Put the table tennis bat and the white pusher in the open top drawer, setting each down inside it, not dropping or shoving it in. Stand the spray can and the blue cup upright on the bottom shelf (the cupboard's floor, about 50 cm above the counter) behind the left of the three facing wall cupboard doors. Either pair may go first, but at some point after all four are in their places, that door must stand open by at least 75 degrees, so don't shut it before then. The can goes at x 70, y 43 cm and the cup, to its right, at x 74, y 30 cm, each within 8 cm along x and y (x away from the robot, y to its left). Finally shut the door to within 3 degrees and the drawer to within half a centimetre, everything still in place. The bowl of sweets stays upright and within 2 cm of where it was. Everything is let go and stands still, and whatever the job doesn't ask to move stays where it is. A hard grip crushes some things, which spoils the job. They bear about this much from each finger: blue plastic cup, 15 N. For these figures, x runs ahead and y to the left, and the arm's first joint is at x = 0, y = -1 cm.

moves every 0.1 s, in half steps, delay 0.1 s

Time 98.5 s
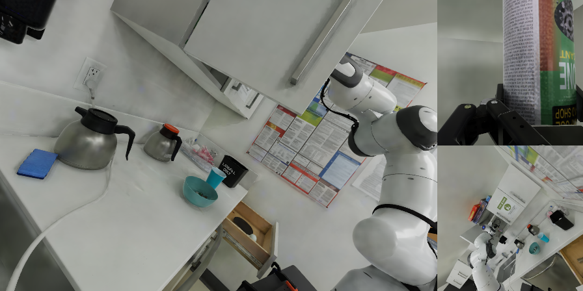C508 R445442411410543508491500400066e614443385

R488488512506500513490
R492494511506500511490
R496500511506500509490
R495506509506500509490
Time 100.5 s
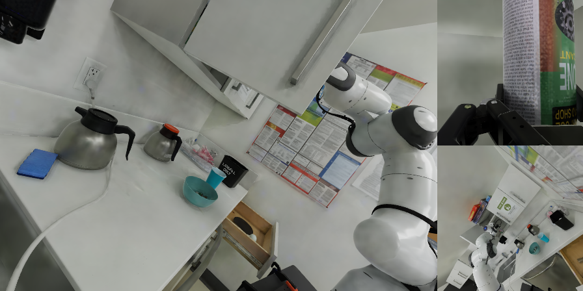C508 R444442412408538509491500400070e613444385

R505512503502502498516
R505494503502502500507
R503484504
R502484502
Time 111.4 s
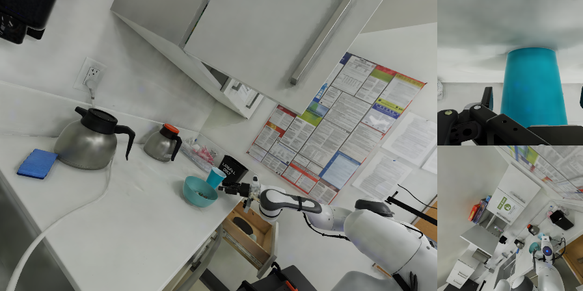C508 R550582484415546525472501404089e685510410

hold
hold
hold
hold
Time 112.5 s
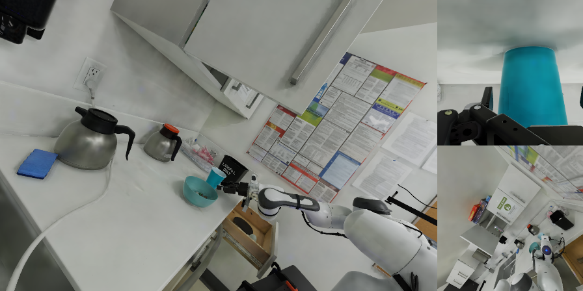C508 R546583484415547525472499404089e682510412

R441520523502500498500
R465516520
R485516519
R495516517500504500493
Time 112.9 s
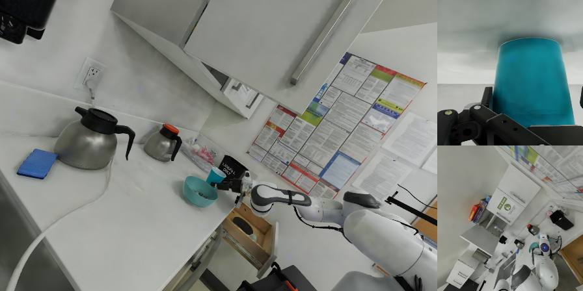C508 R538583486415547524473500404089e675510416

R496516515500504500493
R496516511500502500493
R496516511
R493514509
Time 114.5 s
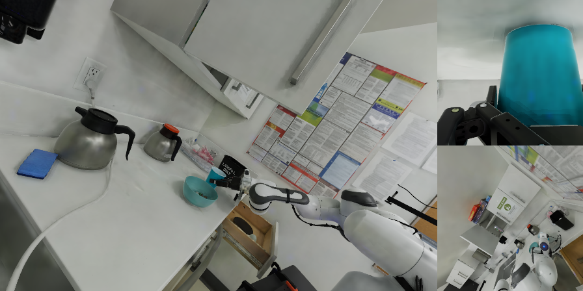C508 R536580489415545527470500405081e672509417

R512444488499496496500
R512456486499496494500
R514472484497496494500
R515488479497496492500
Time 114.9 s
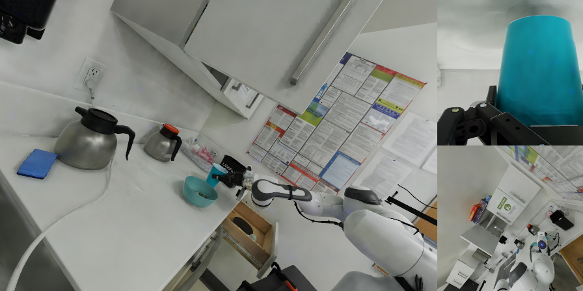C508 R536574490415544528470501405081e673506417

R515496477495496493500
R515496477495496495500
R515498479495496495500
R514498484497496494500
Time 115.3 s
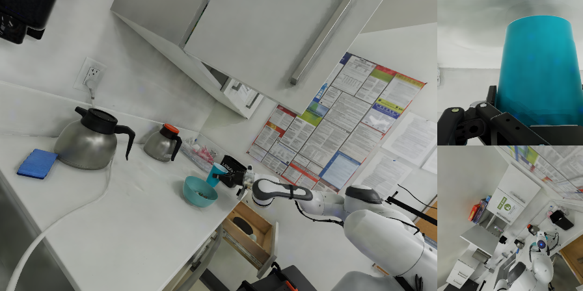C508 R536573489415545527471501404081e673504417

R510496488497498494500
R505496493
R499496496
hold
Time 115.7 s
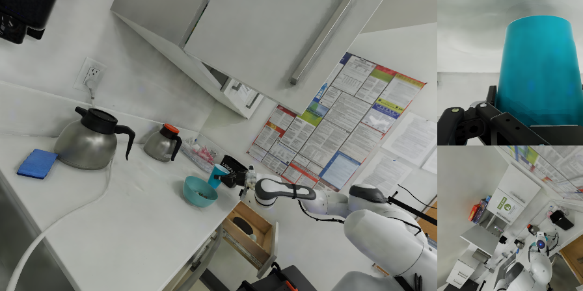C508 R538573487416547525471500404081e674501416

R496500503
R497502505
R497502505
R497502505
R497502505
R497502505
R497502505
R497502505
R497502505
R497502505
R497502505
R497502505
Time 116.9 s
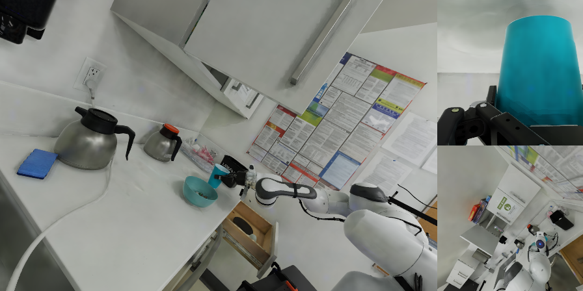C508 R538572487416548525471500404081e674500416

R497502505
hold
hold
hold
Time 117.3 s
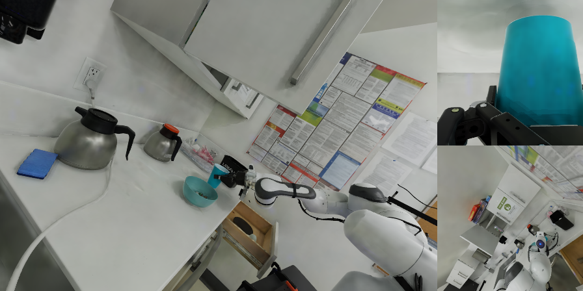C508 R538573488416548525471500404081e674501416

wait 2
R492468477498494500500
R483436458496488499500
R468400436495482497500
R464378423495478497500
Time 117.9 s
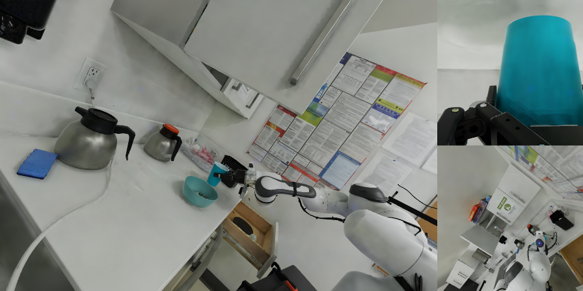C508 R535568486415547523474500403081e674500416

R466370414495478495500
R470372412497480492500
R472376409496482490500
R472380411496484490500
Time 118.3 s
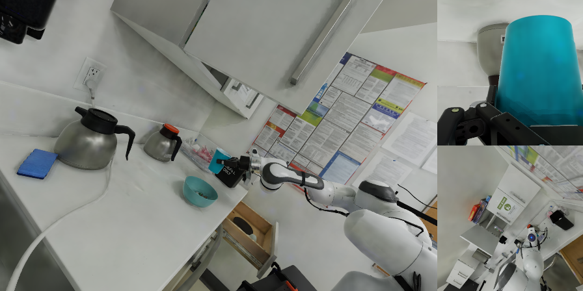C508 R526548477412545513485500401081e675494414

R472382413496486490500
R472382415496488490500
R473384417496490490500
R473384419496492490500
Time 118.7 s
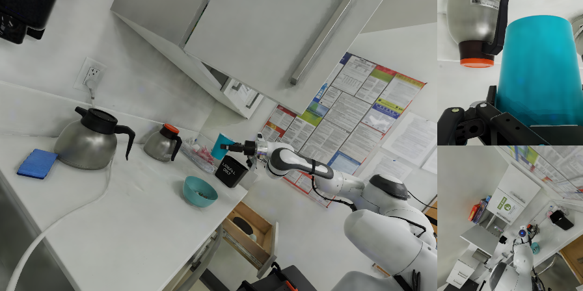C508 R517528465411545505494500400081e674485412

R472384427498494488500
R470384436498498488500
R464384441500500488500
R459384446500504490500
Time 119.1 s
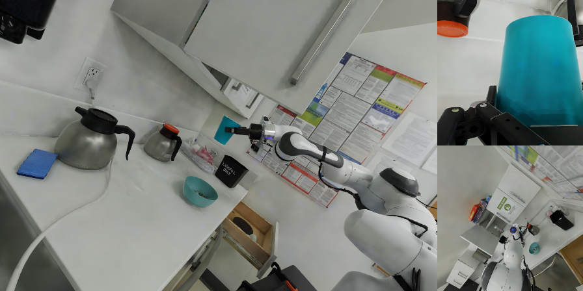C508 R510508454411545500500499400081e672477409

R455386448500506490500
R453384449498508490500
R451382449498512490500e448390439
R452380451500516490500e446388429
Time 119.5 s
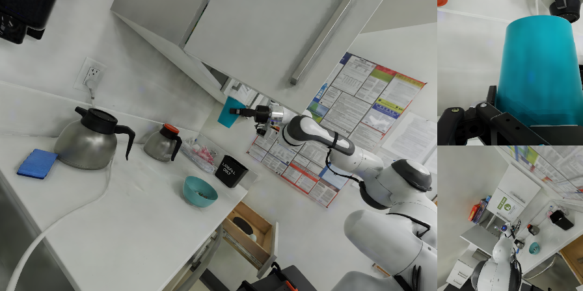C508 R502486442411545499500499400081e667465404

R450382453500520490500
R446382456502522489500
R442384465502528489500
R437382471502532489500
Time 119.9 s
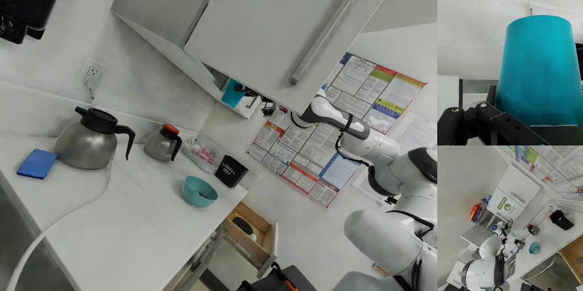C508 R494466432411545504495498400081e659452396

R422388494501540492500
R409392512503546491500
R403416529503546493500
R401432540505544495500
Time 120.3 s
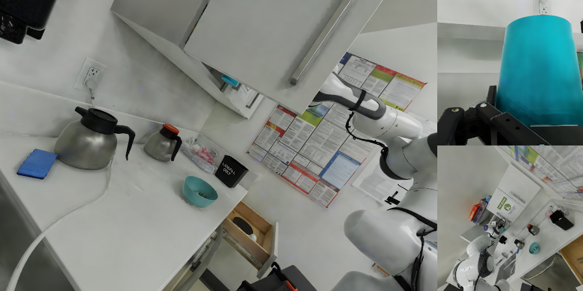C508 R484452428412546515482498402081e648441385

R422452543505536495500
R445462549506528499500
R465468550506520501500
R465480558504514501500
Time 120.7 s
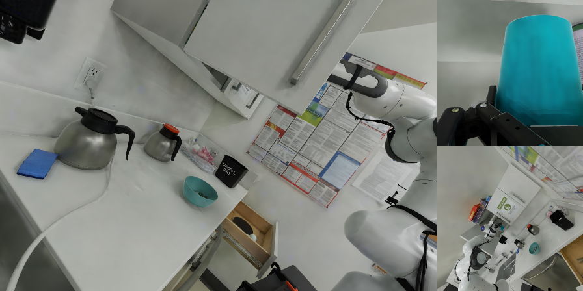C508 R471446429416547527470500405081e632435375

R459492559504508501500
R452502554502504500500
R452506544
R458508539498500498500
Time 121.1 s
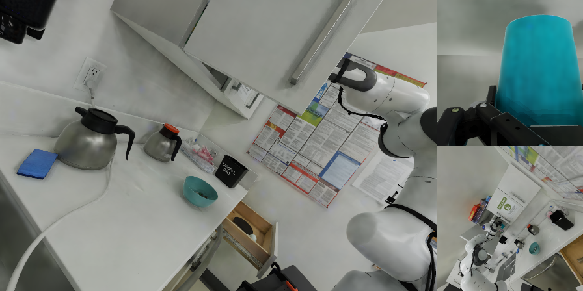C508 R463445436417546530467501406081e623436375

R471510533
R479518532
R483522531
R485524531
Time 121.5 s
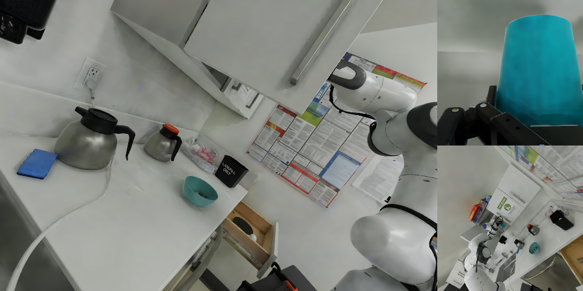C508 R459445437416546529468501405081e618438378

R486524527
R488524526497506496500
R488524526497506496500
R488524526497506496500
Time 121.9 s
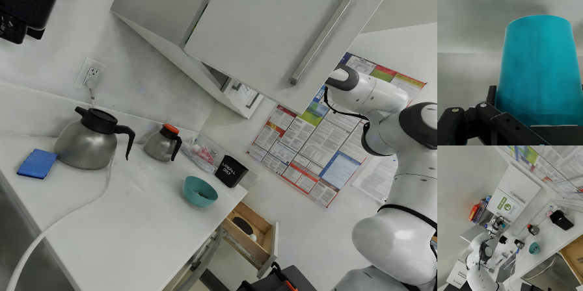C508 R456447438416546529468501405081e616440380

R494520523498506498500
R497516523498506498500
R501514522498506498500
R503512522498506498500
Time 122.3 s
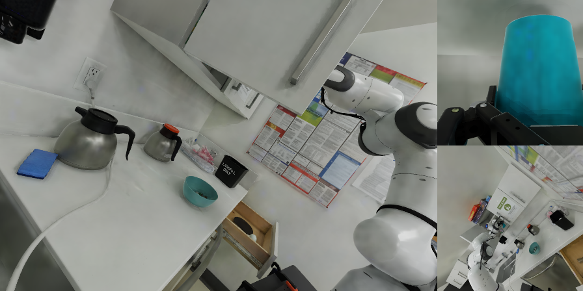C508 R454448438416546529468501405081e614441380

R503512522498506498500
R505512521
R503512520
R502510512
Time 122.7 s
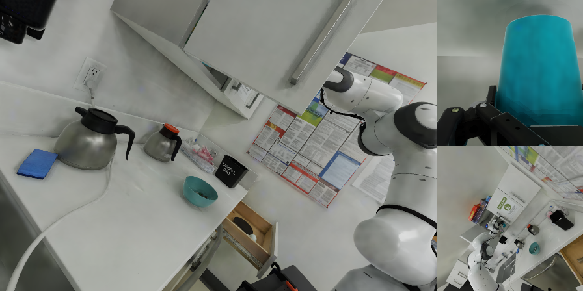C508 R455449440417546531466500406081e614441381

R501506506
hold
hold
hold
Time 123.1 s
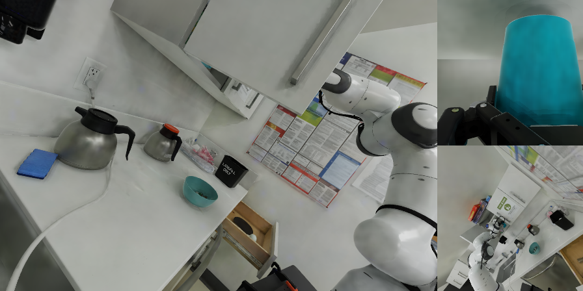C508 R455450441417547531465500406081e614441382

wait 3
R502512500
R504524501
R506534499502502500500
R508542497
R510544496
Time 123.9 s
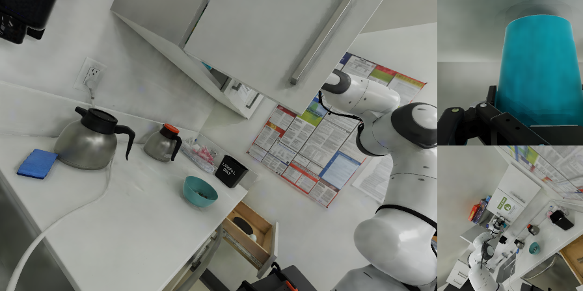C508 R455452442418548531465500406081e614441382

R509542494
R515540496
R520538497502504502500
R520530499
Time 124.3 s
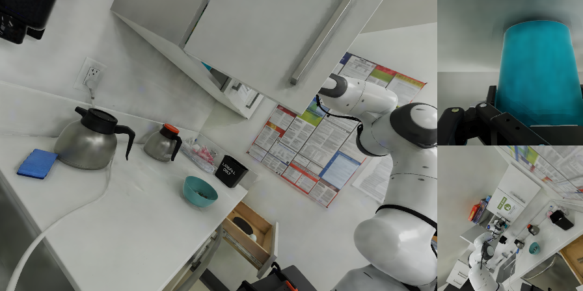C508 R455457441418548531465500406081e614441382

R520518501
R518510499504504501508
R518504499505502503508
R529504489505502503507
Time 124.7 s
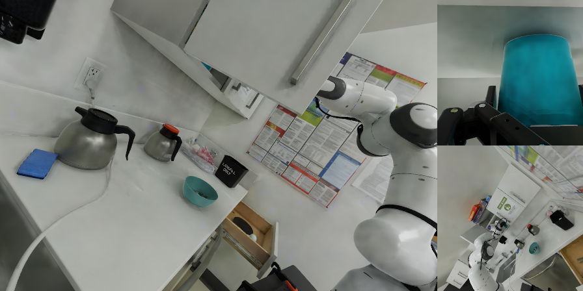C508 R455460441418548531465499407086e615441382

R540506482
R562508468505512503500
R578510457507524503500
R581516451511534502500
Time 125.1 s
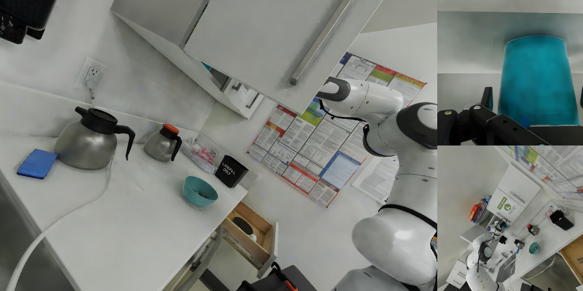C508 R460458439417544534462500407089e617438375

R576524454512538500500
R563522466512534500500
R563512476513536504500
R550506486509526505500
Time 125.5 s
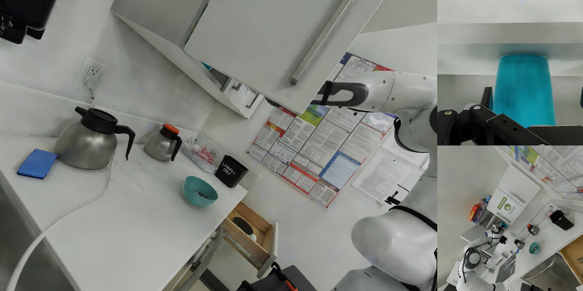C508 R467461433423543547449504414089e619432361

R556508483507530507500
R569510473504528510500
R585512462502530510500
R594512457502528510500
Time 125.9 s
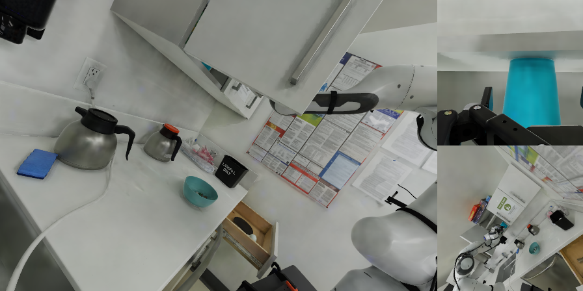C508 R473461431428538558438503421089e620431348

R606508455499524508460
R610506454497518509460e552510366
R613504456496514511460
R613506456491510509460
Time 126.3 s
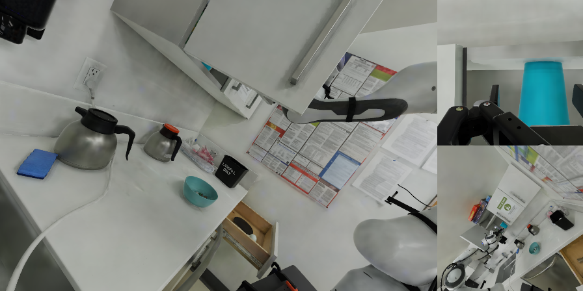C508 R488460425434535566429501429066e625431329

R610512454489508506460
R602516452488504502460
R597518446488502500460
R597520444488500498465
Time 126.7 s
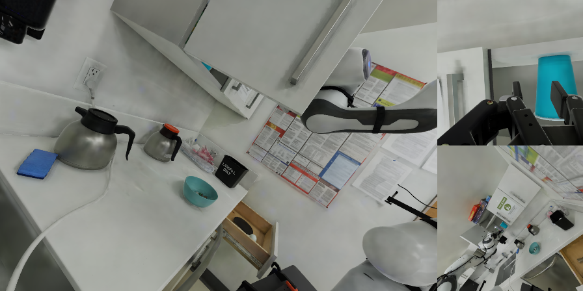C508 R502458420434535567427493432026e638432320

R596518440486500498475
R571522450489498496485
R568520445489498494495
R569520438487498494500
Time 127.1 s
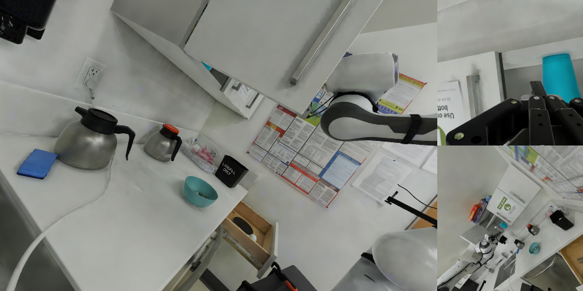C508 R512457415434537566427488433001e651434317

R574518432485496494500
R563518437487496494500
R564516433487494494500
R565516427487494492500
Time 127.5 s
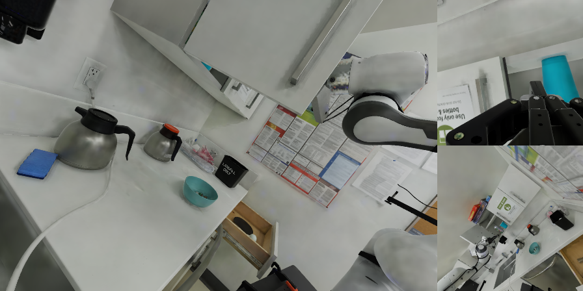C508 R522455408434540564426483434001e665439316

R564516421487494492500
R556516428489494492500
R546514432491494493500
R537514439491494493500
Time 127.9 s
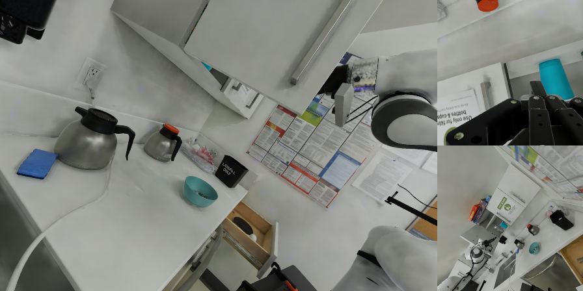C508 R530453399434544561426479436001e677445315

R528516445491494491500
R521516450493494491500
R516516457494494491500
R510518462494494491500
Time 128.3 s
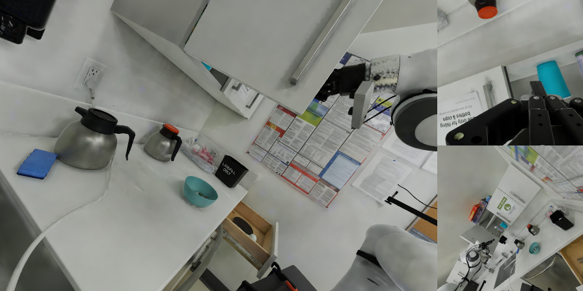C508 R535452393434546560426476437001e684450315

R507518465496494490500
R505518465496494490500
R503518465496494490500
R503516465497494492500
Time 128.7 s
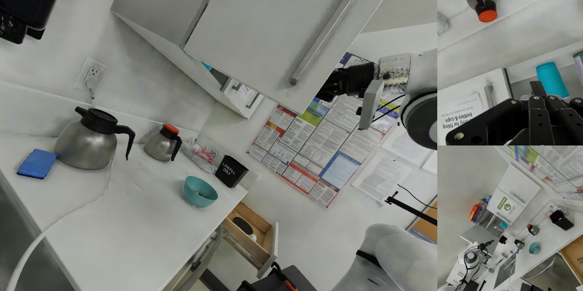C508 R538451390435547559426475438001e687453315

R501516467497494492500
R498518474499494492500
R494520477499494492500
R493522481498494490500
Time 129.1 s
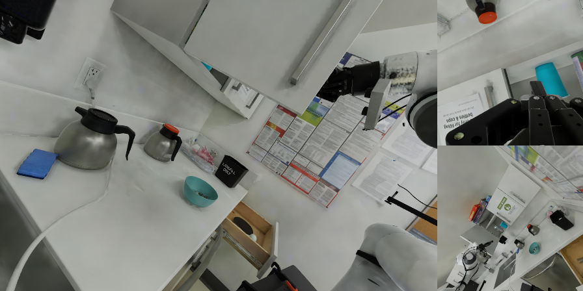C508 R539450388435547559426475438001e688454314

R491524481498494490500
R491522481498494490500
R491518483499494492500
R493512491499496496500
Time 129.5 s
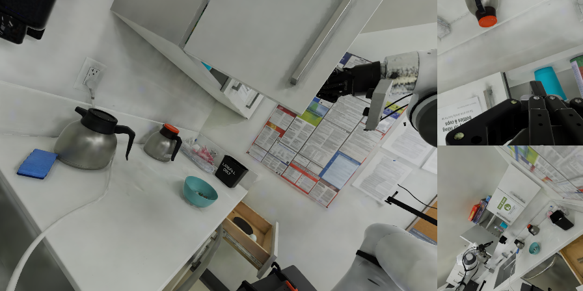C508 R539452387435549558426476437001e688454314

R495508497
R496504501
R496502503
hold
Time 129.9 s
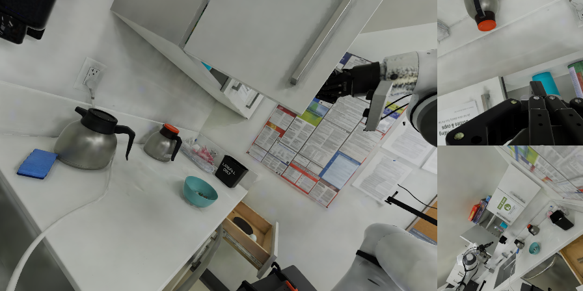C508 R538453386435551557426477436001e688454314

hold
hold
R498496500
R498496500
R498496500
R498496500
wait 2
